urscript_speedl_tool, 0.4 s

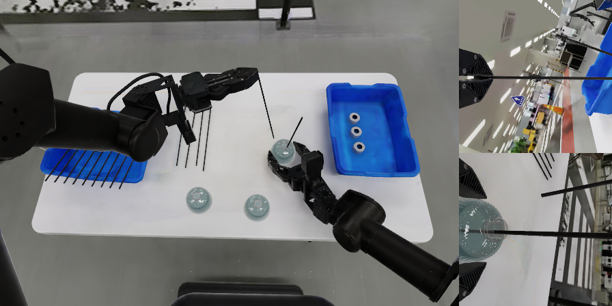R 140 834 370, -33 41 85, 93 0 36, 80. L 34 523 415, 94 3 35, -34 32 88, 3. Camera 856, -3 92 39, 100 3 0

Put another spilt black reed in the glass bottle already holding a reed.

speedl(in_tool([0.000, 0.000, 0.000, 0.00, 0.00, 0.00]), a=5) # right
rq_move(107) # right
speedl(in_tool([0.062, -0.172, 0.125, 0.47, 0.37, 0.74]), a=5) # left
rq_move(255) # left
